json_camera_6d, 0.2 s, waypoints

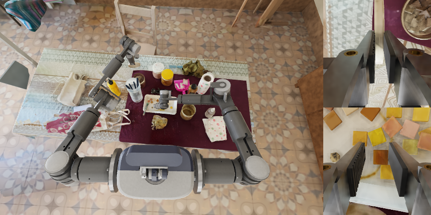R -19 -13 1319, -10 -1 99, 99 -3 10, 27. L -211 -335 1227, -3 9 100, 11 99 -8, 9. Camera 1271, 1 -33 -94
{"right": {"position": [-0.019, -0.013, 1.319], "rotation": [-0.025, -1.000, -0.012, 0.995, -0.026, 0.101], "gripper": 0.027}, "left": {"position": [-0.211, -0.335, 1.227], "rotation": [0.994, -0.107, 0.038, 0.110, 0.990, -0.085], "gripper": 0.009}}

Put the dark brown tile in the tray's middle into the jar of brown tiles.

{"right": {"position": [-0.014, -0.009, 1.323], "rotation": [-0.038, -0.999, -0.018, 0.999, -0.038, 0.020], "gripper": 0.028}, "left": {"position": [-0.217, -0.333, 1.231], "rotation": [0.992, -0.112, 0.049, 0.116, 0.989, -0.088], "gripper": 0.003}}
